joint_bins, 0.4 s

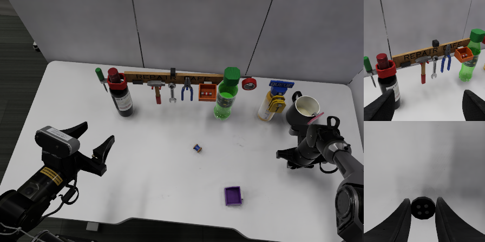R joints -2 110 -64 -3 49 0, 337 -324 58, 1 0 -100, -2 -100 0, 23. L joints -23 38 -36 3 21 -3, 244 217 342, 88 -33 -34, -35 -94 0, 68. Camera -4 -7 938, 46 5 -89, 12 -99 0

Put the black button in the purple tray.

170 95 149 128 141 125 30 128 128 128 128 128 128 175
